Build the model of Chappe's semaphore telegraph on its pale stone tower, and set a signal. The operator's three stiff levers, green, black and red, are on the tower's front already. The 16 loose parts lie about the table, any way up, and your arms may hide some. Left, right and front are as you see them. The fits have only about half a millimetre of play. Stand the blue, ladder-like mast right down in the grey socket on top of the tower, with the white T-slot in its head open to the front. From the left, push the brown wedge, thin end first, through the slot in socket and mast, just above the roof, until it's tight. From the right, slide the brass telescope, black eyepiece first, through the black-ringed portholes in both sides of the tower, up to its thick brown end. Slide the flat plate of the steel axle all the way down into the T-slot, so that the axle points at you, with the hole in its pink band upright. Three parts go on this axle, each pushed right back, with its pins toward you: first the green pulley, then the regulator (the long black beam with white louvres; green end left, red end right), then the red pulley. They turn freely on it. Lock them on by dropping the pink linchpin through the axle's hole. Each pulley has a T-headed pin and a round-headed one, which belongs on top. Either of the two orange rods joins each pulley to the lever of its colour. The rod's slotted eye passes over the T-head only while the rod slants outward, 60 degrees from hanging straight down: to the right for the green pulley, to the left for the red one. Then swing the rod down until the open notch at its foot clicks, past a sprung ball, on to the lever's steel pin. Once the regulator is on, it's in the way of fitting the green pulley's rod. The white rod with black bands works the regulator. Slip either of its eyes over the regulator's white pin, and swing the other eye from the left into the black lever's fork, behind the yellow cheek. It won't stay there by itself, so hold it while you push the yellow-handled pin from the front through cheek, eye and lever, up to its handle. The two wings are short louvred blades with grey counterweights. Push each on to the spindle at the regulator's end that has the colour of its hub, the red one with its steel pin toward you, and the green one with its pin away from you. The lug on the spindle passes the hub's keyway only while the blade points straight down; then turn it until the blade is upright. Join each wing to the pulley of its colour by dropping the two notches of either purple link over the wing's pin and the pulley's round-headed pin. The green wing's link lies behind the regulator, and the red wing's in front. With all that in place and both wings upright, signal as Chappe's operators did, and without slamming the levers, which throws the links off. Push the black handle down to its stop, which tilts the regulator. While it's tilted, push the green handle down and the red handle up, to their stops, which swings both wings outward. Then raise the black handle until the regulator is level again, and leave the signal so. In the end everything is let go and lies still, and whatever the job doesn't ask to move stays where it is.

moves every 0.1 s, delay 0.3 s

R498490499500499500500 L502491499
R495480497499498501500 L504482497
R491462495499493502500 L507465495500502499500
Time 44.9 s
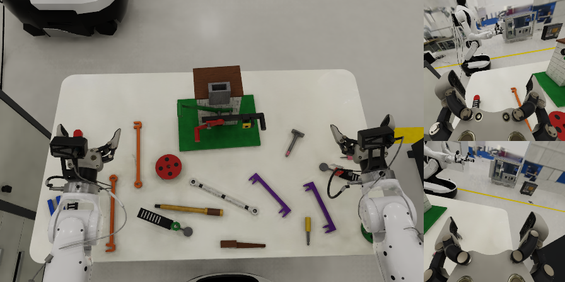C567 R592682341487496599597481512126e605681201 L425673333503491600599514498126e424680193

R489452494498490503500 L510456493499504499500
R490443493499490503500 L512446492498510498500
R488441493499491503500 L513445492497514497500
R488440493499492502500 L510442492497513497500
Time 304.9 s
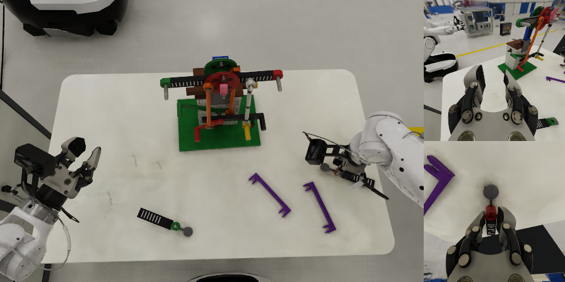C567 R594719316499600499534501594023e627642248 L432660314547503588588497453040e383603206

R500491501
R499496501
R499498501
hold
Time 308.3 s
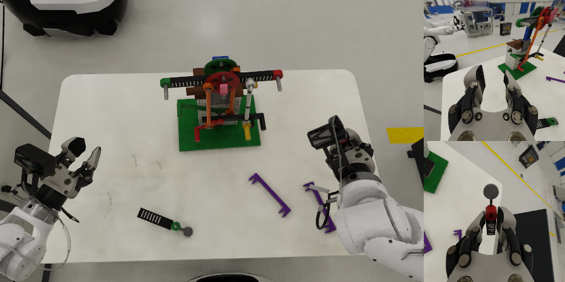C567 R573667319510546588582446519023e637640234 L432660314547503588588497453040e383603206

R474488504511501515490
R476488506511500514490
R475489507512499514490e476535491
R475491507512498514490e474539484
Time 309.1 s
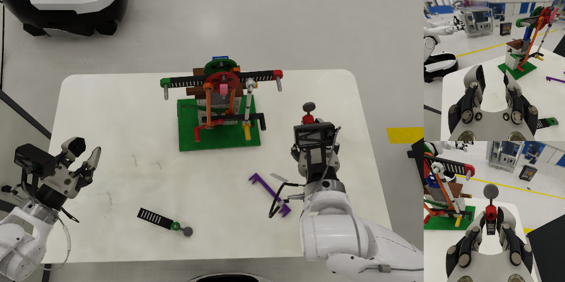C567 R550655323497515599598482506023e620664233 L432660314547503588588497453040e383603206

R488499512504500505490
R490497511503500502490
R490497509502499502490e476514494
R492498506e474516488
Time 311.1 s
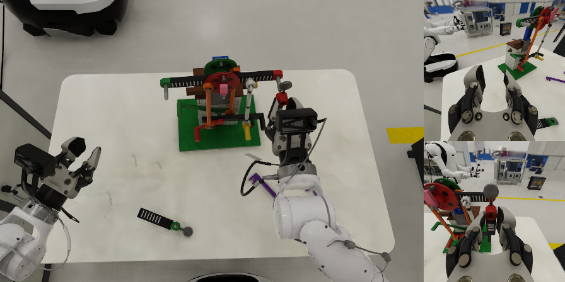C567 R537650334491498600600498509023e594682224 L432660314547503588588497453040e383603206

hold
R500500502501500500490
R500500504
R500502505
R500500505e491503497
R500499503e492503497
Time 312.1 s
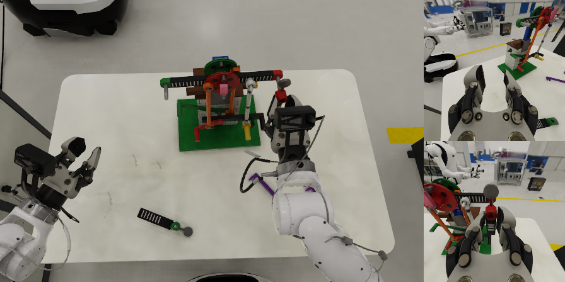C567 R536651336490497599599497510023e592683224 L432660314547503588588497453040e383603206

R501500505
R500500507
R499498507
R499498506501499501490
R500499506
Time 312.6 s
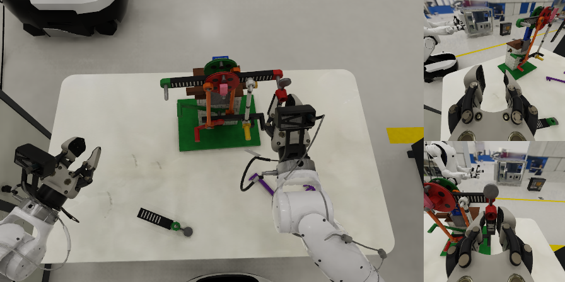C567 R537651337490496599600497509023e591683224 L432660314547503588588497453040e383603206

R500499507500499500490
R499499507
R499499504
hold
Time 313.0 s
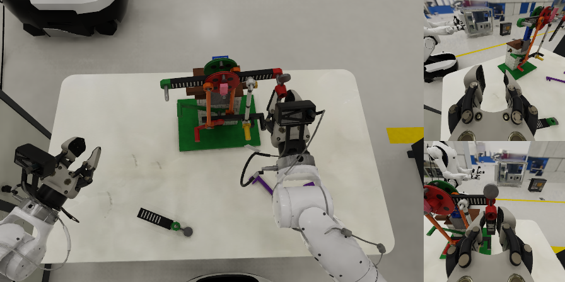C567 R537651340490495599599498510023e591683225 L432660314547503588588497453040e383603206

hold
hold
R500500504
R500500507
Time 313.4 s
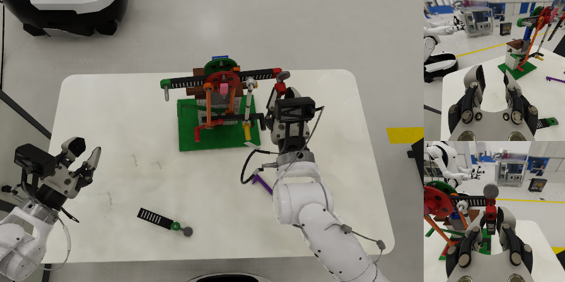C567 R537651341489496599599498511023e591682226 L432660314547503588588497453040e383603206

R500500508
R499500508499499501490
R500500506
R500499506
R500499506
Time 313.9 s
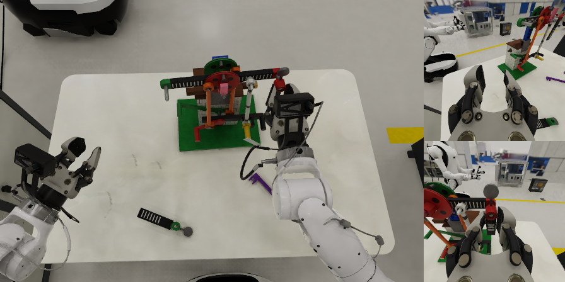C567 R536651344489496599599498511023e590682228 L432660314547503588588497453040e383603206

R500499506
R501499505
R501499503
hold
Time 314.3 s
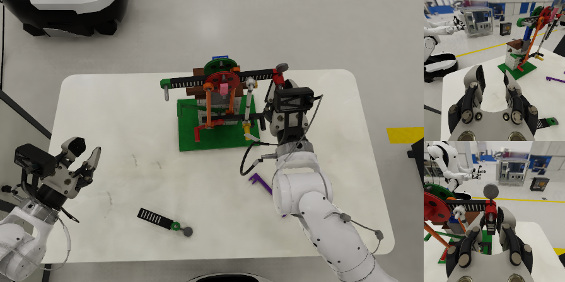C567 R536651346488497599599499512023e589682230 L432660314547503588588497453040e383603206

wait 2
R500500500501500496490
R500500500501500493490
R500501500500499490490
R500501500500499488490
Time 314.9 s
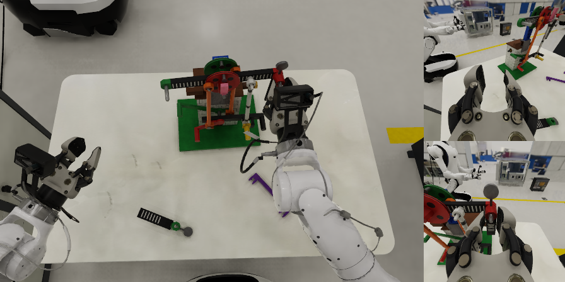C567 R536650347488496599599498512023e589681231 L432660314547503588588497453040e383603206

R500500500501500485490
R499499500502500483490
R499499500502500480490
R500501500502500477490
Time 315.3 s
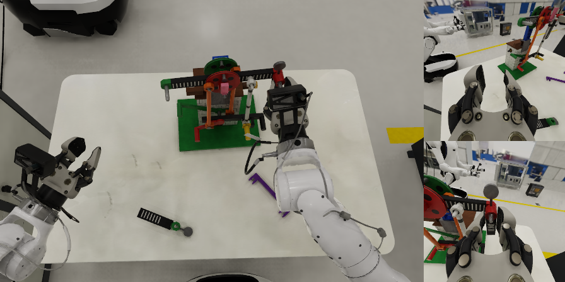C567 R536651347487497599598483512023e593680232 L432660314547503588588497453040e383603206

R500501499502500472490
R500501499503501469490e512492507
R500499499503501473490e508494505
R500501499502500479490
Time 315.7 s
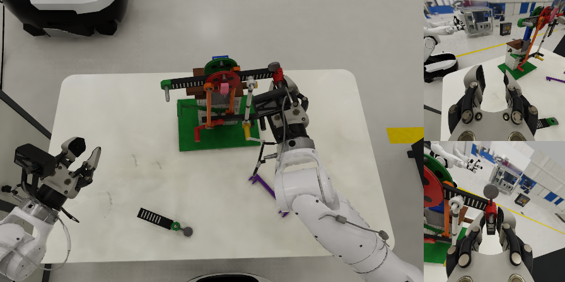C567 R537651347486497599588453511023e598676236 L432660314547503588588497453040e383603206

R500500499502500477490
R500500499502501473490
R500499499503501469490
R500499499504500468490e509491506
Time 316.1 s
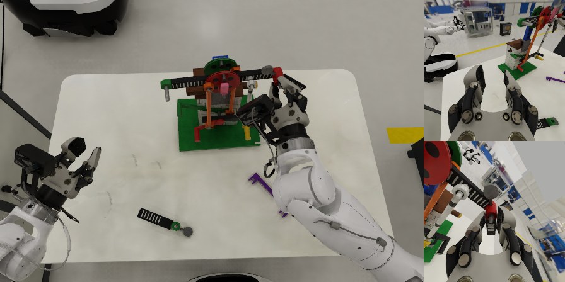C567 R538651347486498599564423508023e603673239 L432660314547503588588497453040e383603206

R500499499504500468490e508492505
R500500499503501468490
R500499499503501467490
R499499499504500468490
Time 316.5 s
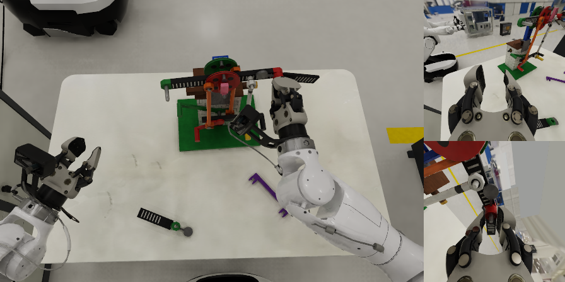C567 R539650347486499599524403502023e608668243 L432660314547503588588497453040e383603206

R499499499504500468490e508489506
R499500499503501467490e506490506
R500500499503501468490
R499499499504500468490
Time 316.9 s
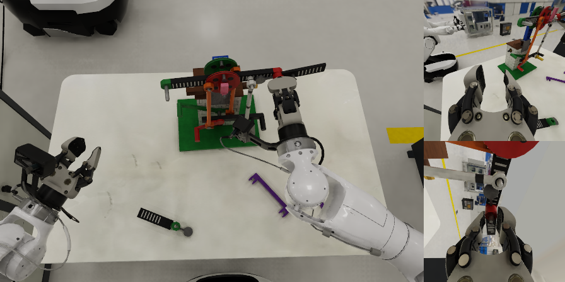C567 R539649347486500599476403496023e612662247 L432660314547503588588497453040e383603206

R499499499504500467490
R499499499503500467490
R499499499503500470490
R499499499503500473490
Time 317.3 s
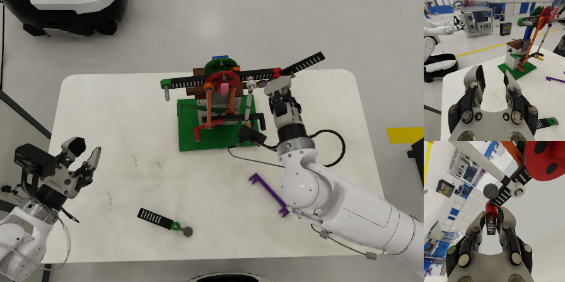C567 R539648347488500599434425492023e615656250 L432660314547503588588497453040e383603206

R499500499502500480490
R499500499502499486490
R500500499501499493490
hold
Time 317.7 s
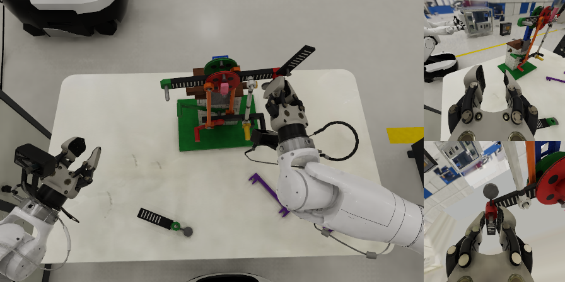C567 R538647347488500599410458490023e617648255 L432660314547503588588497453040e383603206

hold
hold
hold
hold
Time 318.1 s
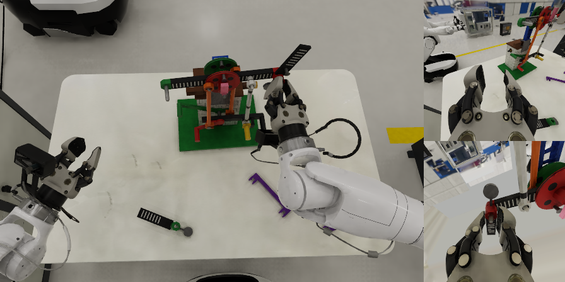C567 R538647347488500599406467488023e618644256 L432660314547503588588497453040e384603206

hold
L500500500497498499500
L500500501494496498500
R500500501501500500518 L503499501490493497500
R500500501501500500518 L505499500487491496500
R501500494500499500515 L509498499486491495500
R501501487 L510499499485490494500
R501502479502495500500 L513499498485490494500
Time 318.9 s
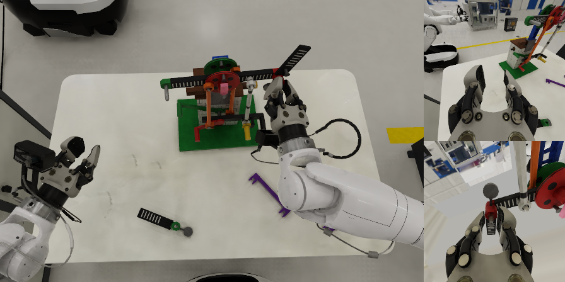C567 R538647347488499599406467488030e619644256 L432660315540511591592489461040e384598207

R501502474503492500500 L515497498486490494500
R504504478500494506500 L517498497486490494500
R503503483497496512500 L518499496486490494500
R506502488494498516500 L520502494486491494500
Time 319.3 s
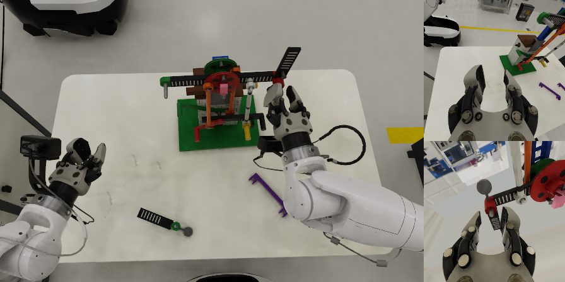C567 R539646341483497598407467483039e622644253 L434661314526529592595474481040e386594206

R510501491493499518500 L521505492485491494500e496520509
R514501492493499518500 L522508490485491494500e501510518
R516502492493499517500e511509476 L523509488486490493500
R519502492493500517500e511507474 L524512486485491494500
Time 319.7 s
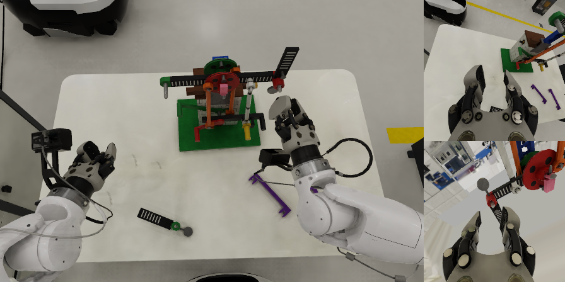C567 R541648335478499597416450480039e628645246 L440662313515546587593465503040e385596208

R520504492493500518500 L524514485485491495500
R523503493494500518500 L523516484485491495500
R523504494493499518500 L523518481485491495500e519482532
R524504494493499517500 L521520481485490495500e522481531
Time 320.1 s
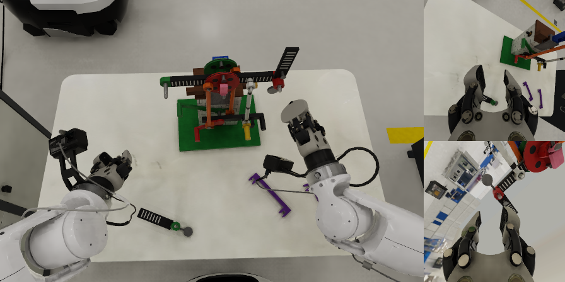C567 R548649332476504597432428486039e632646238 L448666309507563577587458526040e387596217

R524504494493500517500 L519520481485490495500
R524504494493500517500e512486477 L519522480485490495500
R524504494493499516500e512483477 L519523480486490495500
R516503497496500509500 L512514488492494497500
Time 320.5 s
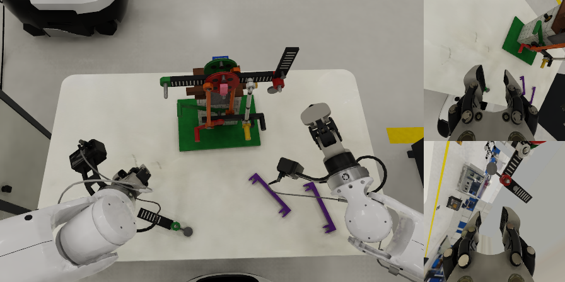C567 R558651330473508596453412494039e639641229 L457674301503579562578459548040e394590230

R515503497496500509500 L511515487491494497500e514495515
R518504496494499515500 L514521482487491496500e517496519
R515504498496500509500 L509516487491494498500
R515505498496500509500 L509516487491494497500
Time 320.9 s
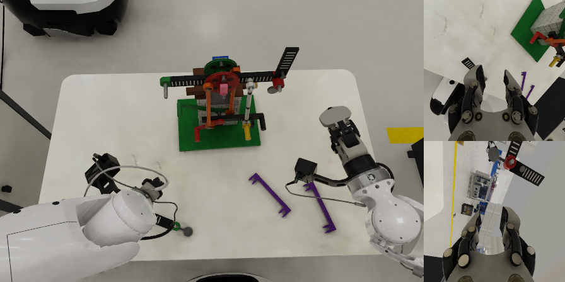C567 R566652329470511595471404502039e643635222 L463681294502588548568464564040e400588238

R518505496494499516500 L513522482487491495500
R516504498496501509500 L509516487491494497500
R514504498496500509500 L508516488491494497500
R516505497494499515500 L511521484487490495500
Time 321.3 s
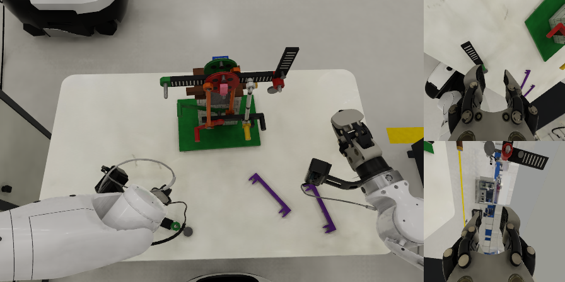C567 R571654327466512593490401509039e646628218 L468689288502594534558471576040e405588244

R522506497492500516500 L511525482485489494500
R520506497493500516500 L509523485485489494500
R517506497493500516500 L507520489486490495500
R516508497492500517500 L505517493486491496500e510505510
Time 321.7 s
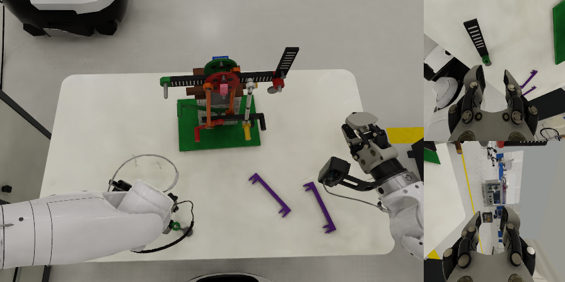C567 R577655326463513592509402518039e647620214 L472697282506598518547481586040e408592249

R515506497493500517500 L503511496490493497500e510500507
R514507497493500517500 L499507499494495498500
R511506497493500517500 L499504499497498499500
R510506498493500516500e499489502 L499502499
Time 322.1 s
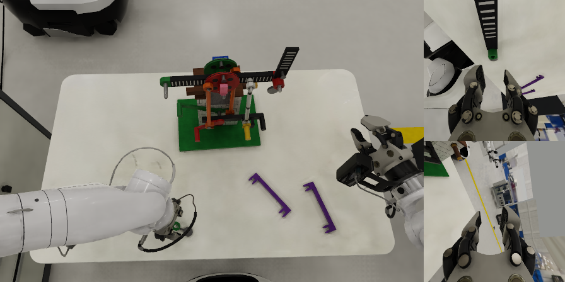C567 R583657325458514590532410529039e648613212 L475704278512599500533496594040e410595253

R509506498493499516500e499491503 Le507493502
R507505498493499517500 Le508491502
R506504498493500517500
R505504498493500517500
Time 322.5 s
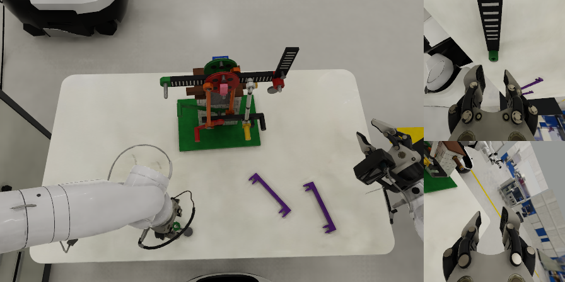C567 R586660323454512588553425538039e647609212 L475705278514599497531499595040e411595254

R504503499493500517500
R503503499493500517500
R501503500494500517500
R500503500494500517500 Le506493502
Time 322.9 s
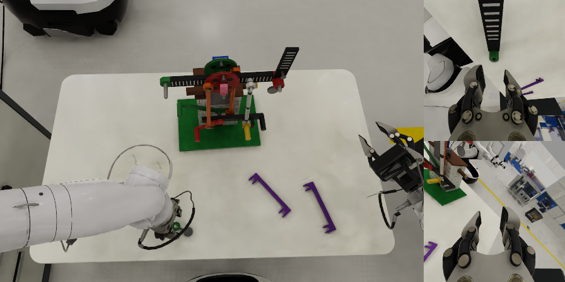C567 R587661322450510586569445547039e647608212 L474705278514599497531499595040e412594254

R500502500493500517500 Le507493502
R500501500493500517500
R501501500494500516500
R501502500494499515500
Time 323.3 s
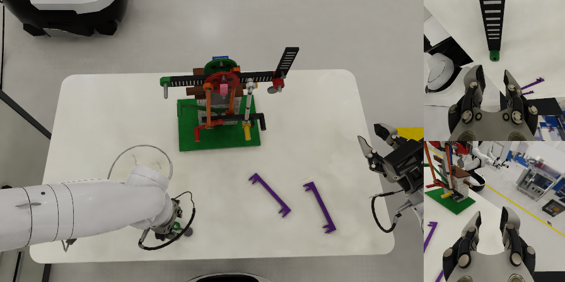C567 R586662321447507585580470552039e647610212 L475705278514599496531499595040e413593254

R502501501496500510500
R502500501498501507500
R501500500499500504500
hold
